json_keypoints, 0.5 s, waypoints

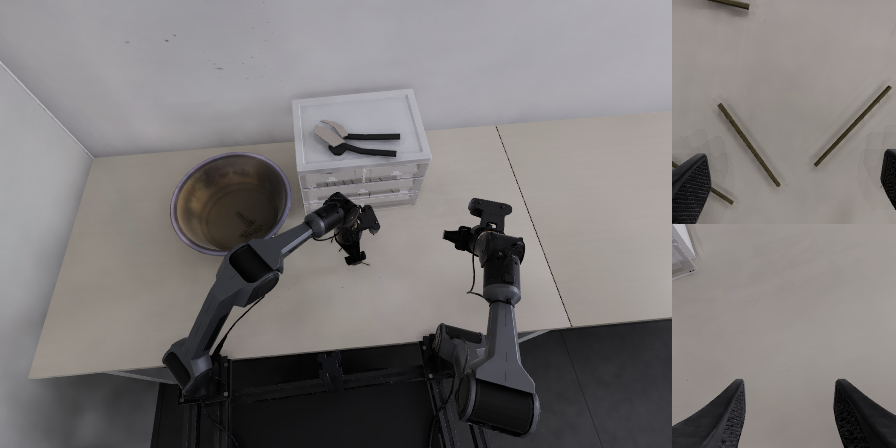R 221 -376 196, 48 -19 -86, -33 -94 2, 50. L 300 -88 38, 1 -9 -100, -97 -25 1, 95. Camera -115 -32 988, 46 -2 -89, -9 -100 -2
{"right": {"points": [163.7, -353.6, 299.2, 232.7, -343.0, 195.6, 209.6, -408.6, 196.9]}, "left": {"points": [299.2, -77.4, 157.4, 244.7, -102.8, 38.8, 355.8, -73.7, 37.1]}}

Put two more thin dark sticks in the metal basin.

{"right": {"points": [163.8, -353.6, 299.4, 233.0, -342.8, 195.8, 209.6, -409.1, 197.1]}, "left": {"points": [296.7, -82.8, 147.4, 242.4, -108.4, 28.6, 353.6, -77.8, 27.2]}}
